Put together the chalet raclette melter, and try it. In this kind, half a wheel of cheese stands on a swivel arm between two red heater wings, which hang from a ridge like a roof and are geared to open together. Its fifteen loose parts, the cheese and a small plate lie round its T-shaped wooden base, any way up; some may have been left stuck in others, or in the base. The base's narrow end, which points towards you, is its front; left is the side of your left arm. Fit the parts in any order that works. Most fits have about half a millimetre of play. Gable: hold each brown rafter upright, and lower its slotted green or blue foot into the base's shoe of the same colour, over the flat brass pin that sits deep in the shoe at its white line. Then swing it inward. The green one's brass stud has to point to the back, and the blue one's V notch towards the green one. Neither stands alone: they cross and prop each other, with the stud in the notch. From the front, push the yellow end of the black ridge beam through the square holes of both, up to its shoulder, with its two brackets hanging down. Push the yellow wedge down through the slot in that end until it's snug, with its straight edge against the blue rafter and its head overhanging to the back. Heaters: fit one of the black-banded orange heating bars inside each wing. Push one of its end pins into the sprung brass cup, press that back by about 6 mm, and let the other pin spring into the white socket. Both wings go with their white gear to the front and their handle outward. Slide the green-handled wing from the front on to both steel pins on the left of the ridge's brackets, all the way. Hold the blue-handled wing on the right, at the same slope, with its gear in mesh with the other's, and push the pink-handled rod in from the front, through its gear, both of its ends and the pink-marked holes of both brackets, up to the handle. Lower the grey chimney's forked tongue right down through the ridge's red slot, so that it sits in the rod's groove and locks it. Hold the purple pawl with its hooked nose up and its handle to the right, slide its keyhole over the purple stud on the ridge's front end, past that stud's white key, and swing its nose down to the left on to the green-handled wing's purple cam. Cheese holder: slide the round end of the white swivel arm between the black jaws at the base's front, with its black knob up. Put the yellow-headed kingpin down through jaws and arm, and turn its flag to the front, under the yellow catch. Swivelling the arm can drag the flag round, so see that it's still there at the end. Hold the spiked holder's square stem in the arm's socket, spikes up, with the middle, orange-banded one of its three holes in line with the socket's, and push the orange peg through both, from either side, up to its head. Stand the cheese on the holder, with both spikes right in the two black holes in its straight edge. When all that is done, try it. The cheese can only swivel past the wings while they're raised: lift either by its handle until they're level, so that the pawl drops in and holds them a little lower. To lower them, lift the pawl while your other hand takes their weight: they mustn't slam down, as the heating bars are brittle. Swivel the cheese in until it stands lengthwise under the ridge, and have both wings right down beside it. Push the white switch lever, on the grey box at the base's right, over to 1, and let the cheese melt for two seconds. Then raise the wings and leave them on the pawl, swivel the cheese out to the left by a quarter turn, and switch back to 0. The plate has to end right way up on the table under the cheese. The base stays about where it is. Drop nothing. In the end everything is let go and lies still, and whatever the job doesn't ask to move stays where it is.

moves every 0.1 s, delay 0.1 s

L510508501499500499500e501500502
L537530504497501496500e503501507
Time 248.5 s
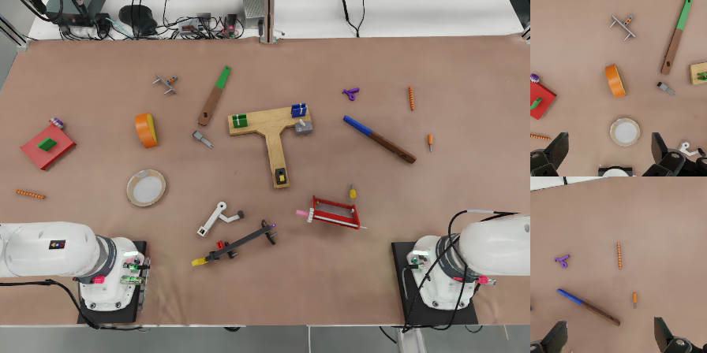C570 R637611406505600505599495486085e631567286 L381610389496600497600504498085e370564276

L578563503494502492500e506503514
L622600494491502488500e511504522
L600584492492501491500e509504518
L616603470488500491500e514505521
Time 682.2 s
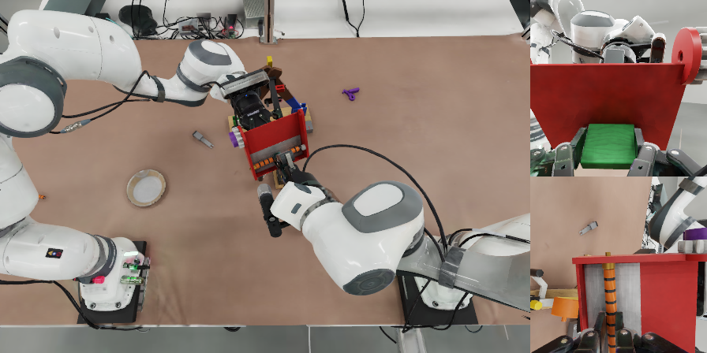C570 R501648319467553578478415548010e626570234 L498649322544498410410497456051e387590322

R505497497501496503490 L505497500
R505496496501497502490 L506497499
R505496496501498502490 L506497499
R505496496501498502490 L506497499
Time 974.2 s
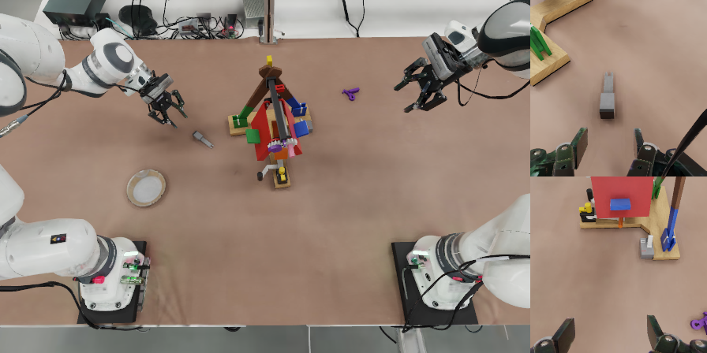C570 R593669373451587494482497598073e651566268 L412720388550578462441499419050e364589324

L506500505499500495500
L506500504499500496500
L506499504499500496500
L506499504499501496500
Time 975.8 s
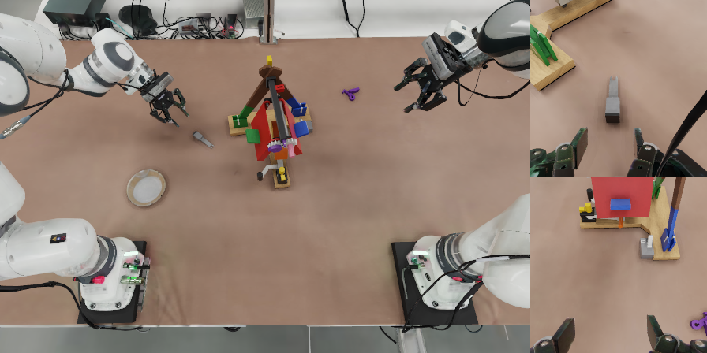C570 R593669373451587494482497598073e651566268 L414720390553575461441500419050e363591325

hold
hold
hold
L507508495
L513517490
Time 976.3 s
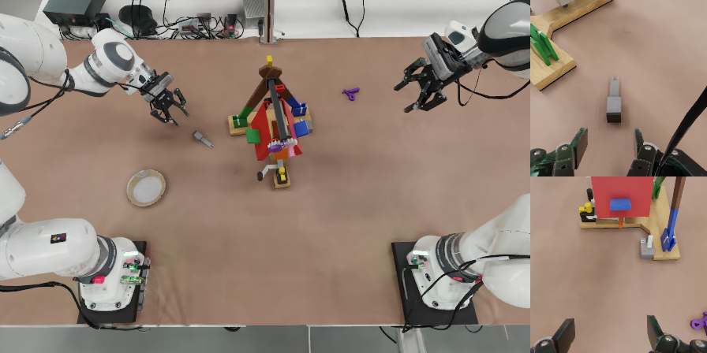C570 R593669373451587494482497598073e651566268 L414720390554575461441500419050e363592326

L512517490
L513522489
L512523490
L512523490
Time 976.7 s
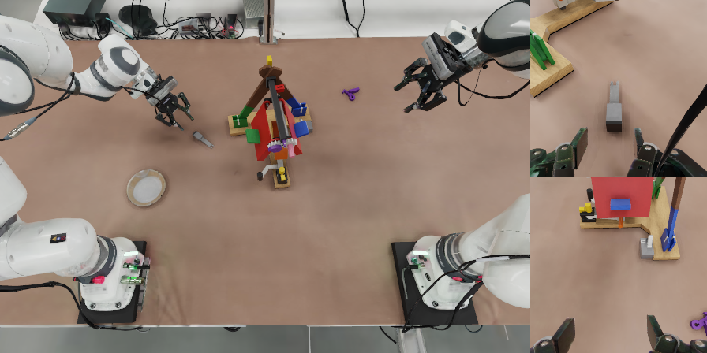C570 R593669373451587494482497598073e651566268 L418724387555573459441500419050e363594328

L510520491502500502500
L509517492502500502500
L507515493503500503500
L506514494503500503500
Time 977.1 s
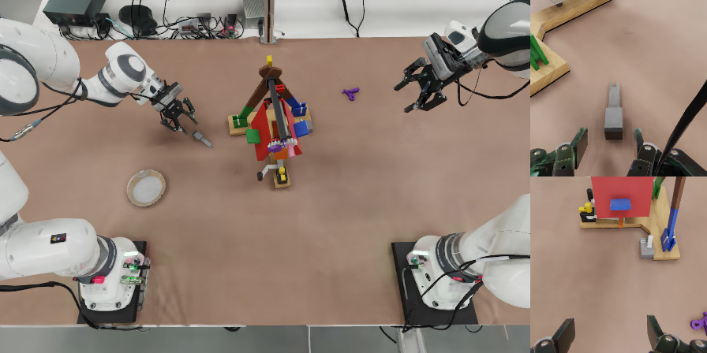C570 R593669373451587494482497598073e651566268 L421728385556572459441500419050e364596329

L504512494503500503500
L504512494502500503500
L504512494502500503500
L505512494502500503500
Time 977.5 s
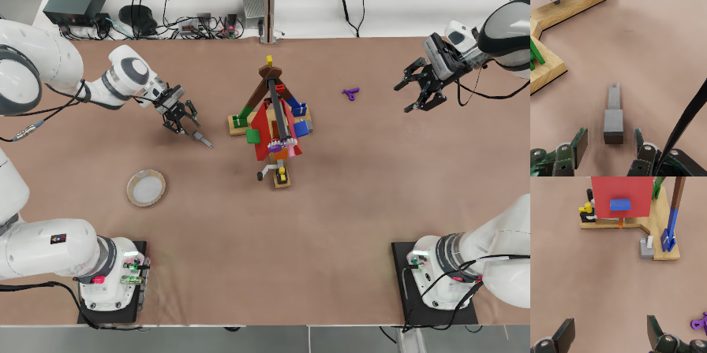C570 R593669373451587494482497598073e651566268 L423730384555573459441500420050e364596330

L504511495502500503500
L502509496503499503500
L501507497503499503500
L500506497503500503500
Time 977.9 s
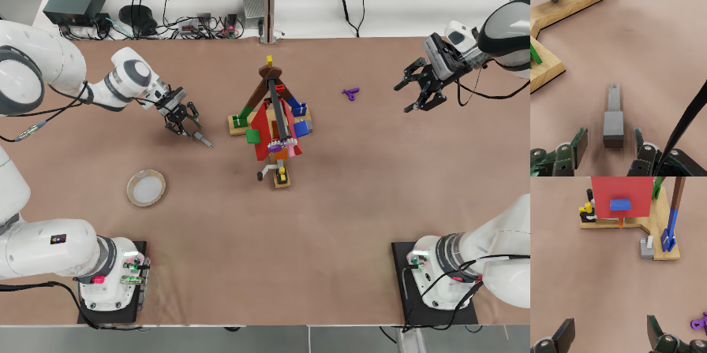C570 R593669373451587494482497598073e651566268 L424732383555573459441500420050e364597330

L500505497502500503500
L499505497502500503500
L499505497502500503500
L499505497502500503500
L499505497502500503500
L499505497502500503500
L499505497502500503500
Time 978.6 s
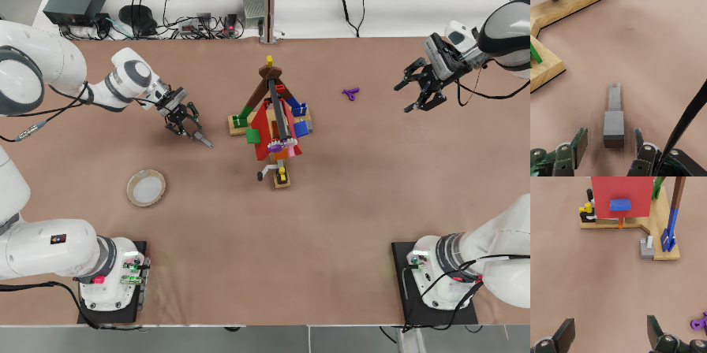C570 R593669373451587494482497598073e651566268 L424732383555573460441500419050e365597330

L499503497
L498500498
L497499499
L496498500
